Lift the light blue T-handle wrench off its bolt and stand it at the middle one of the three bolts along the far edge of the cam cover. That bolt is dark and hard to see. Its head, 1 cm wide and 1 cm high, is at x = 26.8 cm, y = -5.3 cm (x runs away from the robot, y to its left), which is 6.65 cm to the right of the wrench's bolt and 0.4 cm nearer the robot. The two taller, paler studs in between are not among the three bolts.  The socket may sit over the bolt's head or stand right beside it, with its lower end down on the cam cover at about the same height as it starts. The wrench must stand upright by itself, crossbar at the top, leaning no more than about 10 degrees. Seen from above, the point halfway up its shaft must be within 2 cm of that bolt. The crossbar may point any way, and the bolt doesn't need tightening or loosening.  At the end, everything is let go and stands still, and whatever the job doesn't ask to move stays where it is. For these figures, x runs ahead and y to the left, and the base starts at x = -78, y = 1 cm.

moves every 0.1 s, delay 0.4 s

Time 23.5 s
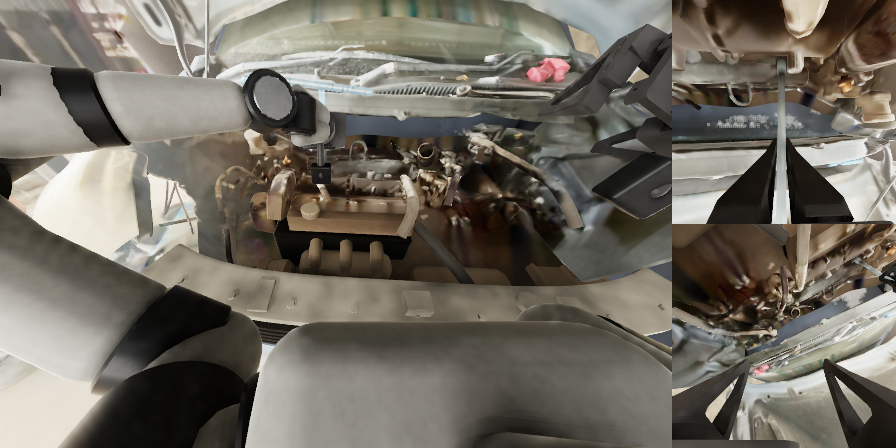C547 R576526317497561579412461526089e619558232 L493555377501557582400501501010e425516278

L500505505492500501491
L501505505491500501491
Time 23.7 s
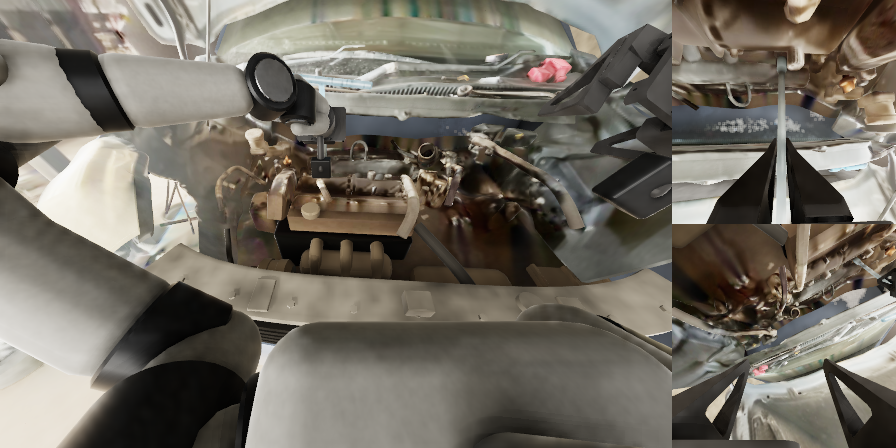C547 R576526317497561579412461526089e619558232 L493554379501561579400501501010e426515280

L501505503493500501491
L501506502493501501491
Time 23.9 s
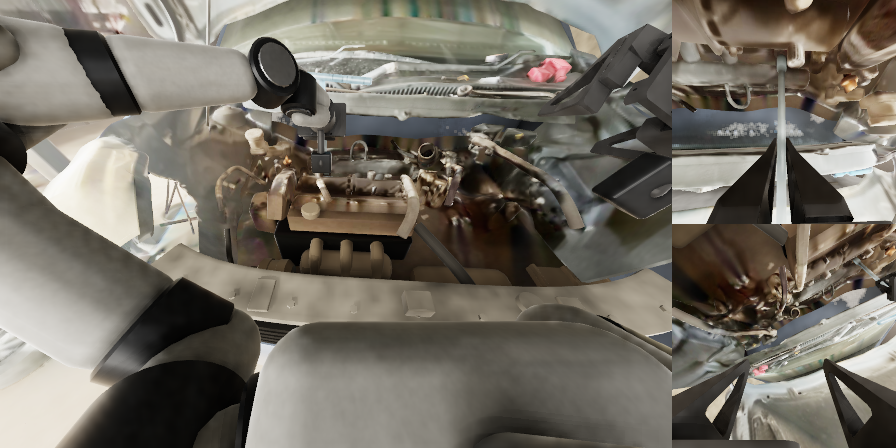C547 R576526317497561579412461526089e619558232 L493554381501564577400501501010e429513282

L501505502492501501491
L501505501494500501491
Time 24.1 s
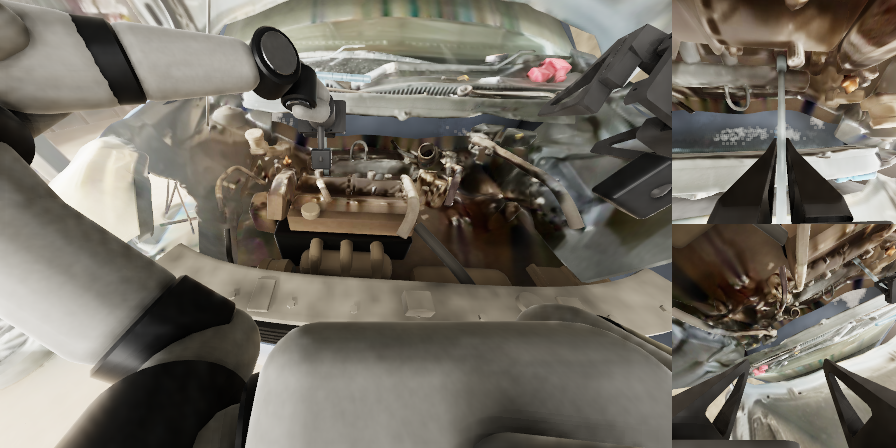C547 R576526317497561579412461526089e619558232 L493555382501568573400501500010e431511283

L501504498497500501491
L501503497
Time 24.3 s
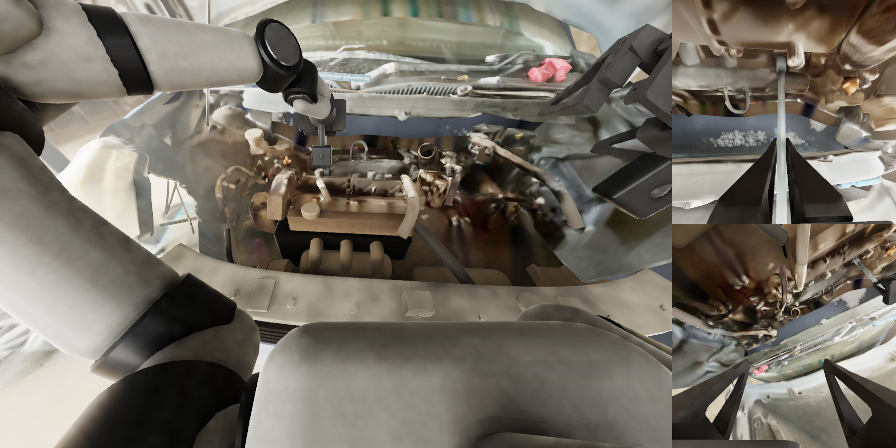C547 R576526317497561579412461526089e619558232 L493555383501571571400500501010e433510285

L500504497
L500504497
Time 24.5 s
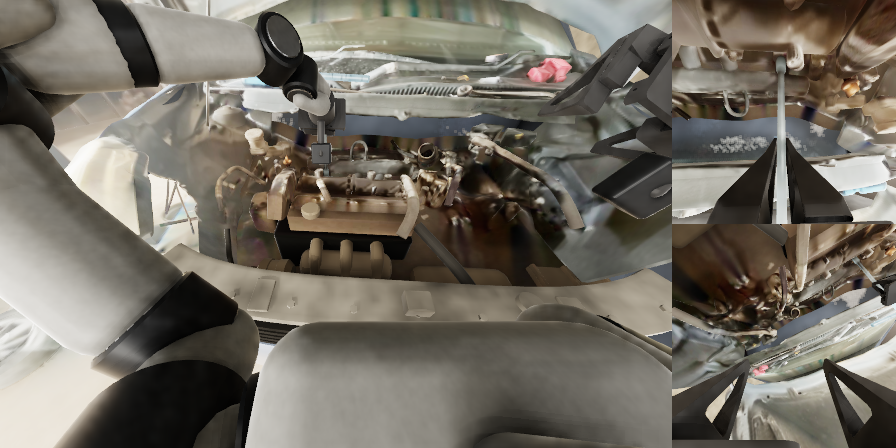C547 R576526317497561579412461526089e619558232 L493556384500573568400500501010e434509286

L500504497
L501504497
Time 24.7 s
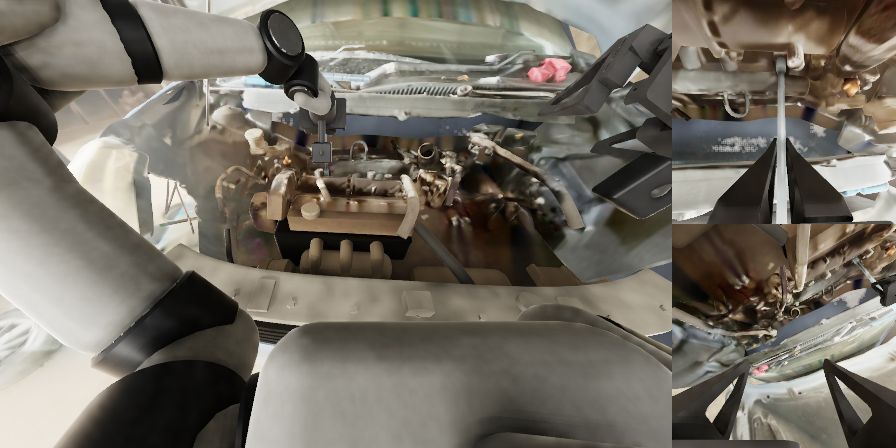C547 R576526317497561579412461526089e619558232 L493556384500574568400500500010e435509286

L500504497
L501503497
L501503498
L501503498
L500503497
L500503497
L500503498
L500503498
L500503497498500500521
L500503498498500500521
L500503498499500500517
L499502499
L499502499
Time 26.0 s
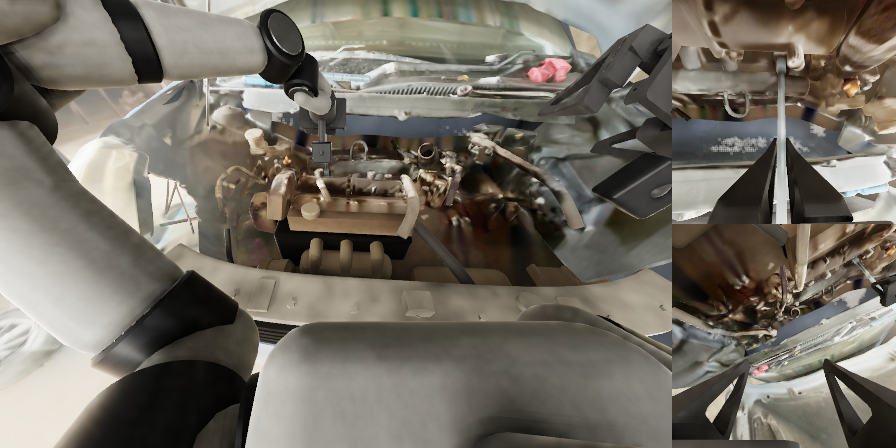C547 R576526317497561579412461526089e619558232 L493556384500574567400500501020e435509286

L499502499
L499502499
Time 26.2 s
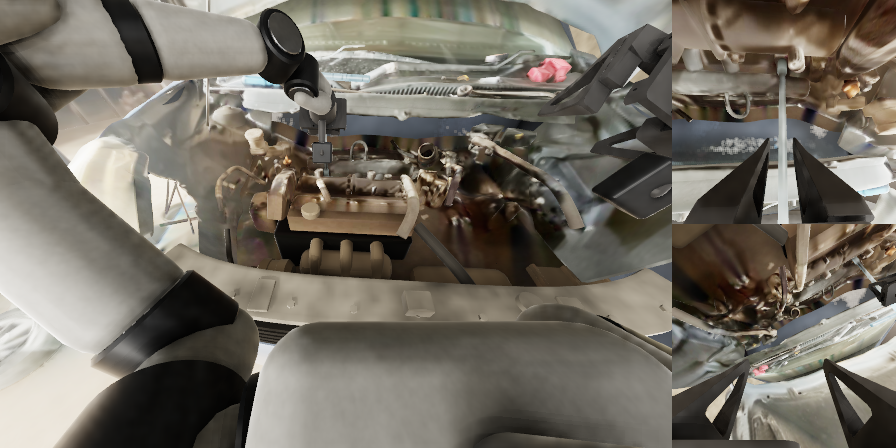C547 R576526317497561579412461526089e619558232 L494556384501574567400500501029e435509286

L499501494499500501516
L499500489499500501516
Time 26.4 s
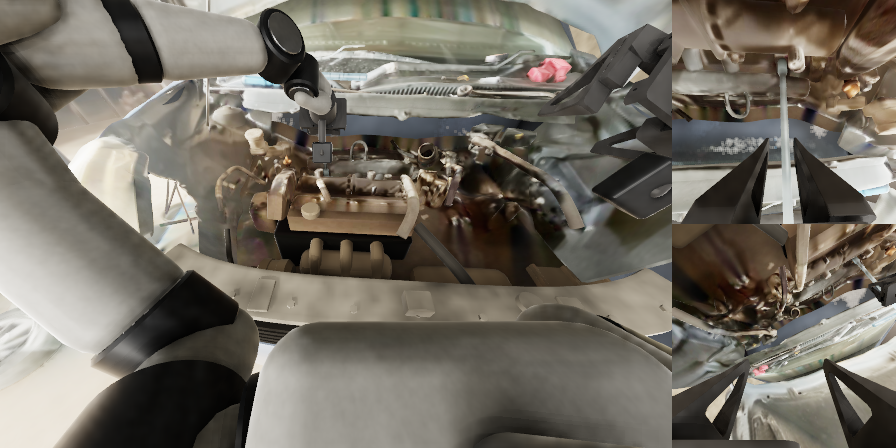C547 R576526317497561579412461526089e619558232 L494556384501574567400500501029e435509286

L499495478500500500524
L498490469500500500517
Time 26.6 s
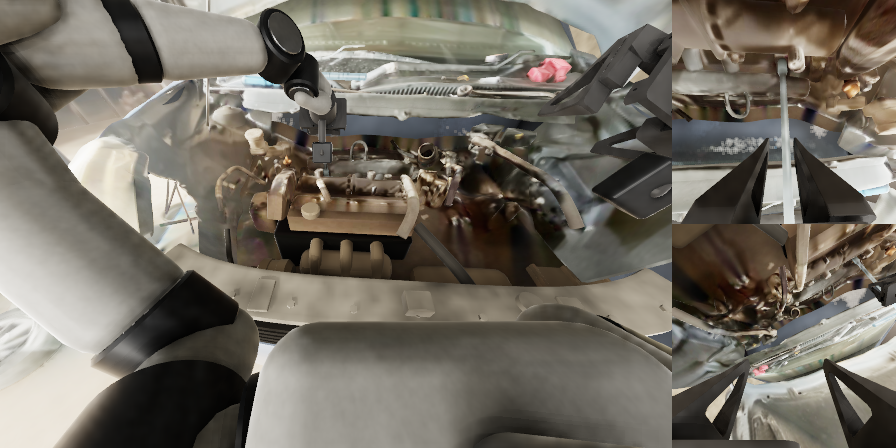C547 R576526317497561579412461526089e619558232 L494556384501574567400500501029e435509286

L499486462500499499509
L497484459
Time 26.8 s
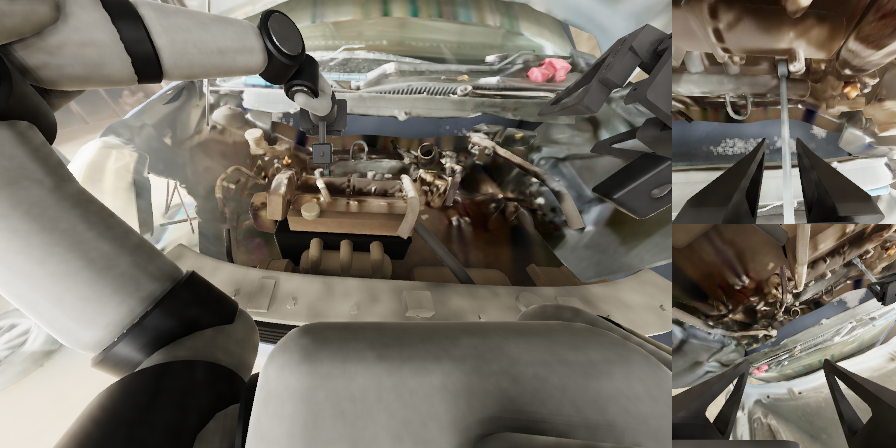C547 R576526317497561579412461526089e619558232 L494557382500575566400500501043e434509285

L498487462
L497488467
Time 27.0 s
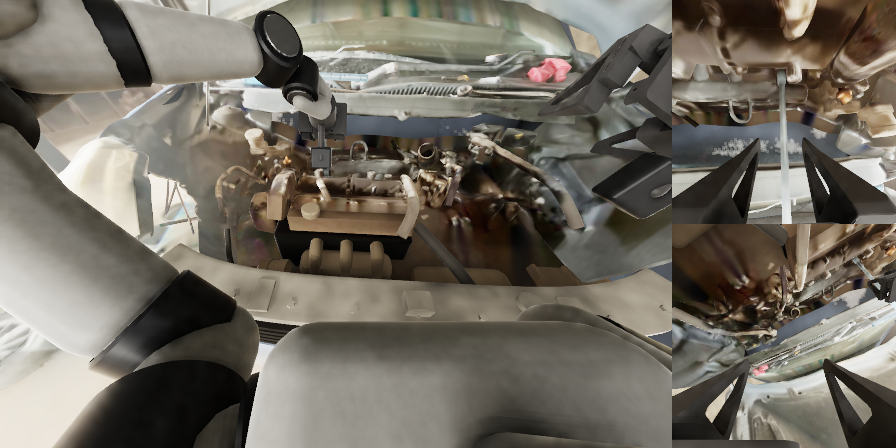C547 R576526317497561579412461526089e619558232 L494556375501575566400499502059e431509282

L497492477
L498494485
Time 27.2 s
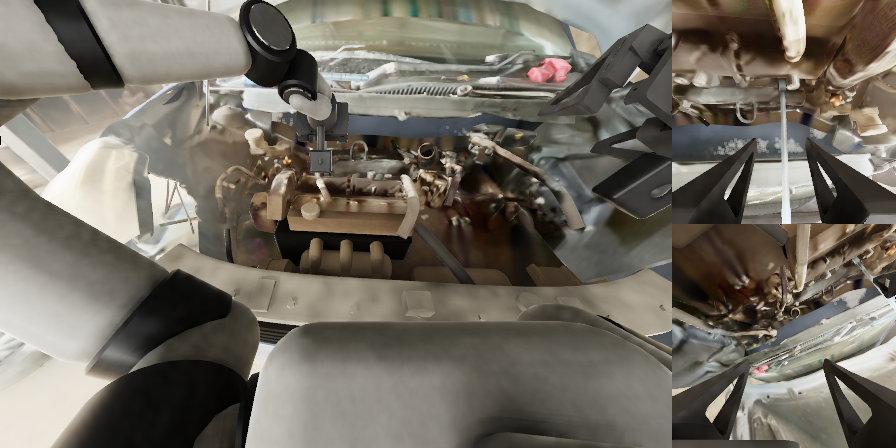C547 R576526317497561579412461526089e619558232 L494553365501576565400500502059e426510276

L498497493
L499498496e497506499
